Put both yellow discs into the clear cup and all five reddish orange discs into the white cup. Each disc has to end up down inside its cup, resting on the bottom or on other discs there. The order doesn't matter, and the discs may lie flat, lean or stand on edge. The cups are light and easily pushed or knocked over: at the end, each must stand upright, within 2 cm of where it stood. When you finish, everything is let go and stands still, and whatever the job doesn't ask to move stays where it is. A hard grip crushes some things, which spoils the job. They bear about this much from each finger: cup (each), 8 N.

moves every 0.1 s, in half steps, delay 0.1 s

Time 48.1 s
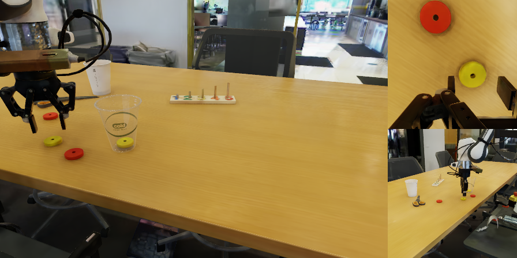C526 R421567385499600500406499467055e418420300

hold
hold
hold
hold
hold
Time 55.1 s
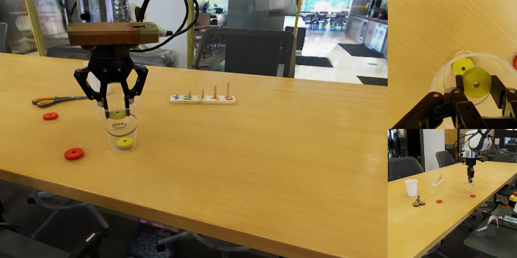C526 R462555380500600499406499467037e423419293

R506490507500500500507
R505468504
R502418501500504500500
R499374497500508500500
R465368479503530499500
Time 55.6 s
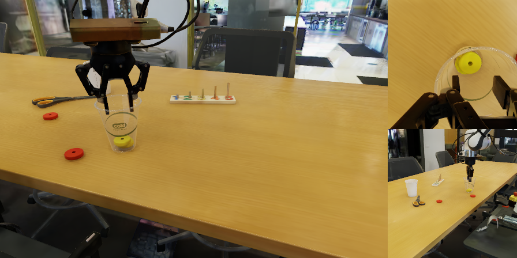C526 R463552381500600500406500467045e423419291

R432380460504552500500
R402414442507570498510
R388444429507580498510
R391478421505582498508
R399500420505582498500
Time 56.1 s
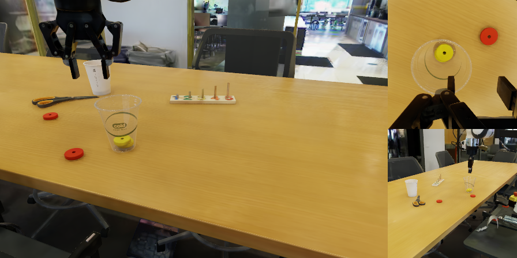C526 R450535378499600504400499500055e415420273

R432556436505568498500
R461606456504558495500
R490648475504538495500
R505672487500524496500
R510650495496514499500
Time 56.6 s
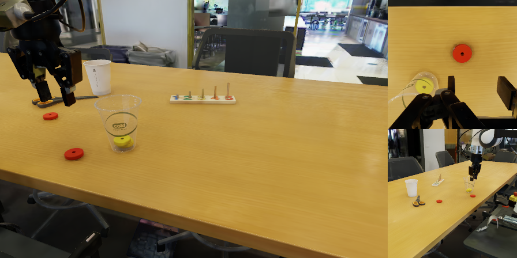C526 R437548371502600509406499534055e409422267

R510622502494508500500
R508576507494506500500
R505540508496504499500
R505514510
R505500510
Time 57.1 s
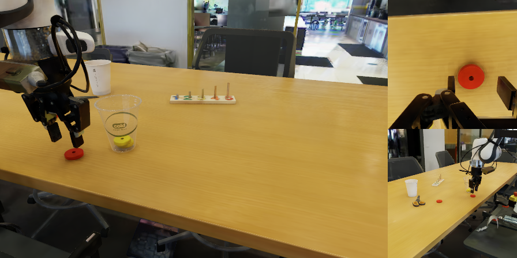C526 R438567369502600507407499537055e415419287

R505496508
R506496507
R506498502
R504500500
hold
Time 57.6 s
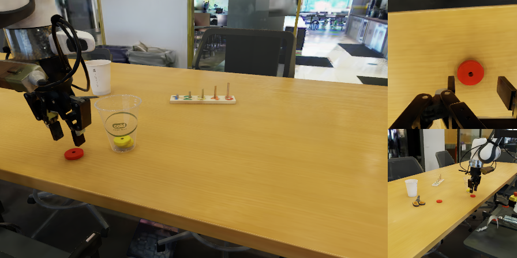C526 R438567371503600507407500538055e415419288

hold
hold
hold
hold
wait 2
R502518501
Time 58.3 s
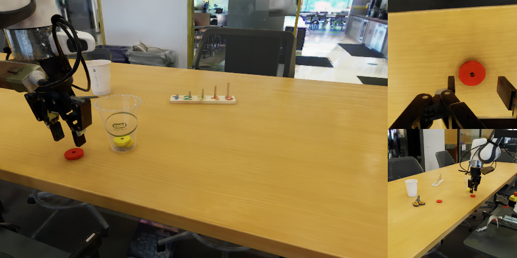C526 R439567371503600507408500538055e415419288

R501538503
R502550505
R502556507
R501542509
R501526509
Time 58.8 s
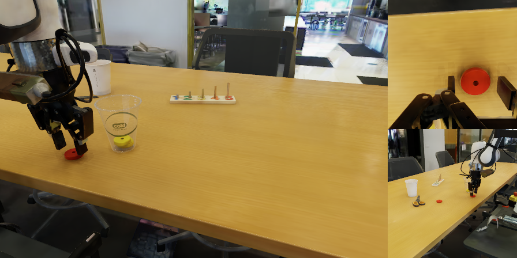C526 R439572370503600505407501538055e418419295

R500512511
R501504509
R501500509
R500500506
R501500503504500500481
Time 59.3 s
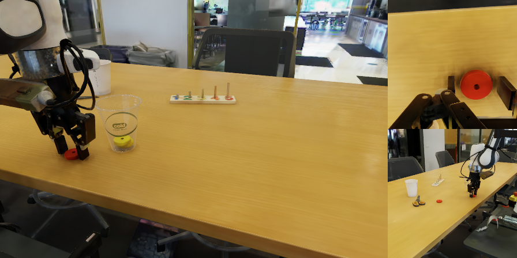C526 R439575371503600505407501538055e420420299

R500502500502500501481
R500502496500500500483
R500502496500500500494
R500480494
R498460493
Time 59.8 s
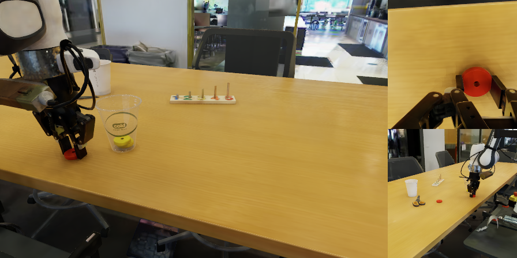C526 R439575372503600506407500538037e419420298

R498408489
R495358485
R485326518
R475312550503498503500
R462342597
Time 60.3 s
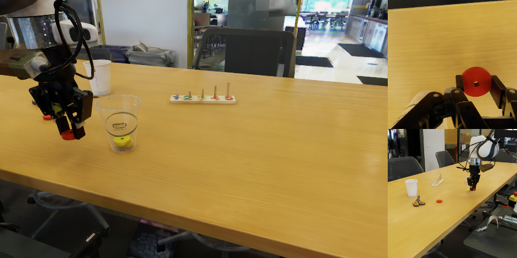C526 R440560373505600505408502539037e414419286

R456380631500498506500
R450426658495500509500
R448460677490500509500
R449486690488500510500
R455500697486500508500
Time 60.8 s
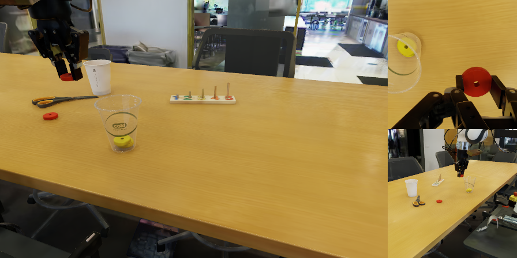C526 R434538396505600509408501538037e413420286

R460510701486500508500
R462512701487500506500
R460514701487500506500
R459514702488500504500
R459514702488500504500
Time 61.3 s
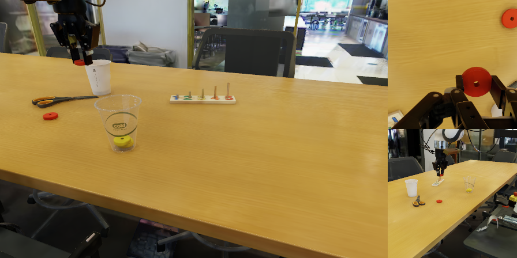C526 R428538430502600506407500538037e423425317

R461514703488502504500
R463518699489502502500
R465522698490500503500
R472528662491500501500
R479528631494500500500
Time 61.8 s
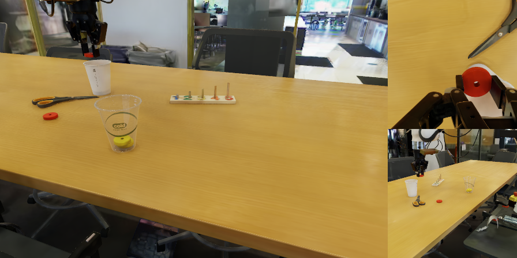C526 R422540463499600502408499538037e427443344

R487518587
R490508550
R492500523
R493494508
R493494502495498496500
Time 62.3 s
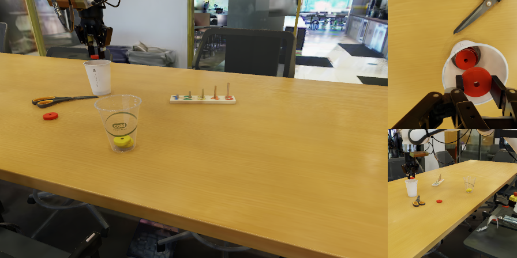C526 R420544477498600501408498539037e426459357

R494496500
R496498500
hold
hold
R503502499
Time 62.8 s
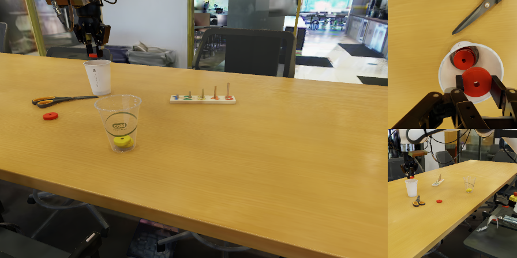C526 R419543477500600499408500538037e424460358

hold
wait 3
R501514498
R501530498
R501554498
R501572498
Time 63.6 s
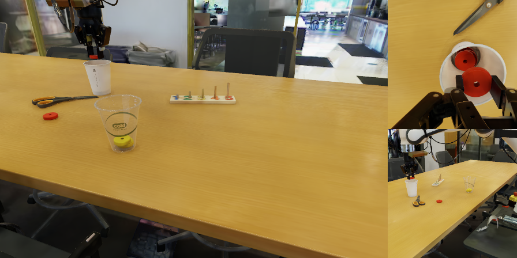C526 R419545477500600499408501538037e424461358

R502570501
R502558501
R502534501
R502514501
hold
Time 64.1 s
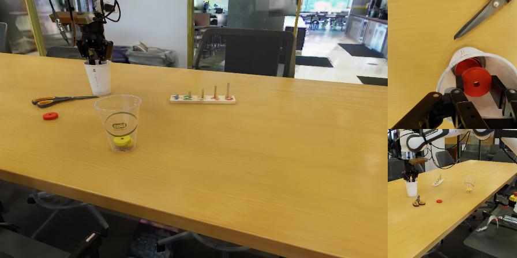C526 R419556477500600498408501538037e425465360

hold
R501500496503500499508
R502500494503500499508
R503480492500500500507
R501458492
